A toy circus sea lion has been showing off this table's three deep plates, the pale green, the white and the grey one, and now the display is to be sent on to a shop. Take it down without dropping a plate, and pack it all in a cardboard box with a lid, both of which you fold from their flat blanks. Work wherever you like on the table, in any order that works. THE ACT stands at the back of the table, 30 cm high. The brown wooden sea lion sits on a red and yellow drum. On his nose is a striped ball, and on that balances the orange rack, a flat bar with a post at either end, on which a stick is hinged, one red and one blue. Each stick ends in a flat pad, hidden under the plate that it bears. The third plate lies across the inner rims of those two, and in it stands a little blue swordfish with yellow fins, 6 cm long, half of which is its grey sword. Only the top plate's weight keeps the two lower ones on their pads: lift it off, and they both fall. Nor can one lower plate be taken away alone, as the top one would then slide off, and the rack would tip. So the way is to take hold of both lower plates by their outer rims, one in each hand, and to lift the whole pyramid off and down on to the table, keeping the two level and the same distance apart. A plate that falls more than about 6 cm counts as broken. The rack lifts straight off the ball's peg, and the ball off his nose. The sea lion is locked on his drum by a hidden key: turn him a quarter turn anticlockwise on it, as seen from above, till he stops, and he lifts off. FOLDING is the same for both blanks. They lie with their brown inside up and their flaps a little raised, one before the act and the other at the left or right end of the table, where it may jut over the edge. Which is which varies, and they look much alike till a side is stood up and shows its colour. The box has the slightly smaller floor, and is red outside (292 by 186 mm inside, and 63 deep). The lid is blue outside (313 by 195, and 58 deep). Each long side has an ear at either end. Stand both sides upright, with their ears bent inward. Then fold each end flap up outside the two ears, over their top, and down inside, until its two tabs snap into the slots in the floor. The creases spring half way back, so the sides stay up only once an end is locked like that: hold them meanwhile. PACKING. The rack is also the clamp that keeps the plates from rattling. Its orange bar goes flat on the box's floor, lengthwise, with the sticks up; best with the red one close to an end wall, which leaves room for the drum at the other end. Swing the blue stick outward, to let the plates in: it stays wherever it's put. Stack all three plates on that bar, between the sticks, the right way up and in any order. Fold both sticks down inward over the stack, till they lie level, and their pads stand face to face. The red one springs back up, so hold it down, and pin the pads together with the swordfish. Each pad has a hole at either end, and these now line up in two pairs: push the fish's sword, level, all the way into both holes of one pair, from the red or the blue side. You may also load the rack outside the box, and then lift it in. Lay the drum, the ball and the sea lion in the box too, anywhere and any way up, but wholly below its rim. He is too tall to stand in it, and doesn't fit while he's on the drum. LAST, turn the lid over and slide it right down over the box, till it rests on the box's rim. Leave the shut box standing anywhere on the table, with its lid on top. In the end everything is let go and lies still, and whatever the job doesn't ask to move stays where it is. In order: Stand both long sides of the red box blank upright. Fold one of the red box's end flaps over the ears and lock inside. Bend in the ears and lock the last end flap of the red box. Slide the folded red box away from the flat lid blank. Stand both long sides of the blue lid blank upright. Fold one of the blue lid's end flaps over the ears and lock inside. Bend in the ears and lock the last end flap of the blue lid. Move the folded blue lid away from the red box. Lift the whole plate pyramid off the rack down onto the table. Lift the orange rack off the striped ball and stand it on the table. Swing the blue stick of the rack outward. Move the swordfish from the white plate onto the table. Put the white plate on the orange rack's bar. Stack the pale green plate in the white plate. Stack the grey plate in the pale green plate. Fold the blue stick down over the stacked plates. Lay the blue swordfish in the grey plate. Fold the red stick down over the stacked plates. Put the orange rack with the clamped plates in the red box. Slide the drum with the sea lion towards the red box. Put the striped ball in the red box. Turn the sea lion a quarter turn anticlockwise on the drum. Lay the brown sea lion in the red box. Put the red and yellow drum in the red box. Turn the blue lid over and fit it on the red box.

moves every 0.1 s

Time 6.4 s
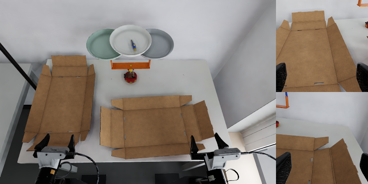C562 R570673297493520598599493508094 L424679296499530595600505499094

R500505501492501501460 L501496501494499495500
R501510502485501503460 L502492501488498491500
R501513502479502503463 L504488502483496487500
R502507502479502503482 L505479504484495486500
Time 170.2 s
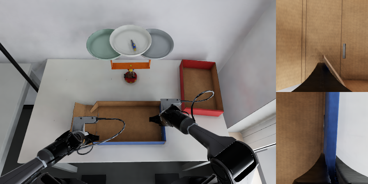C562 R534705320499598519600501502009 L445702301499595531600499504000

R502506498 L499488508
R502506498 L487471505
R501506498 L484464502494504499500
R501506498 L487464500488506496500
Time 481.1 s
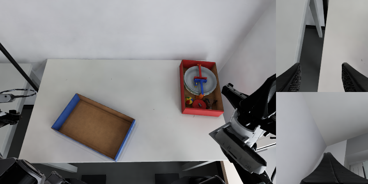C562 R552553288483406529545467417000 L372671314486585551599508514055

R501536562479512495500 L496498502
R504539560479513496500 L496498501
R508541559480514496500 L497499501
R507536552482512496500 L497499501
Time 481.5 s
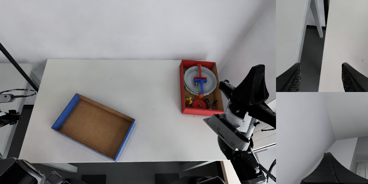C562 R555561299484411543532454417000 L372671314486585551599508515055

R510538551482513496500 L497499502
R512540549481513496500 L497499502
R512537545483512497500 L497499501
R512536542484511497500 L497499501
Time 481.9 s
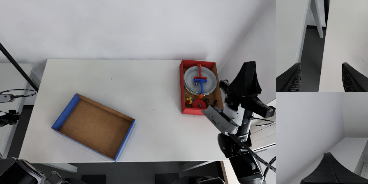C562 R558568307488417555518444419000 L372671314485585551599508515055

R512534538485509498500 L497499501
R512532535486508498500 L497499501
R510529532487507499500 L497499501
R509526529489506499500 L498499501
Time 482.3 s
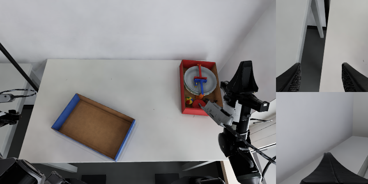C562 R562574312490423563510437423000 L372671314485585551599509515055

R507523526490505499500 L498499501
R507521524491504500500
R506520523491504500500
R506520522492504500500
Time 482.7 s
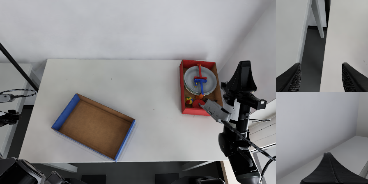C562 R563576314492425565507434425000 L372671314485585551598509515055

R507521522492504500500
R507520522492503500500
R505518520493502501500
R503515518493501501500
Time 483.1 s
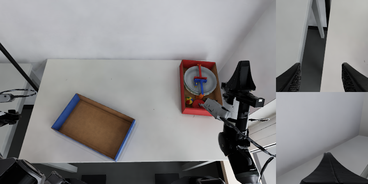C562 R565579316494427568504432427000 L371671314484585551598509515055

R502514517494501501500
R502514516494501501500
R502512515495500501500
R501512515495500501500
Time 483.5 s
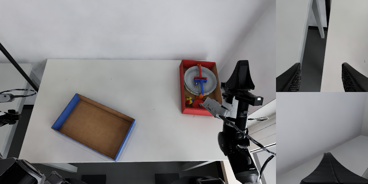C562 R565580317494428569503431428000 L371671314484584551598510515055

R501512515495500501500
R501512515495500501500
R501512515495500501500
R501512515495500501500
R501510512496500501500
R501507508
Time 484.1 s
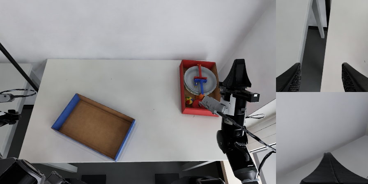C562 R565582320495431572503428431000 L371671314484585551598509515055

R500502503
R500500500
hold
hold
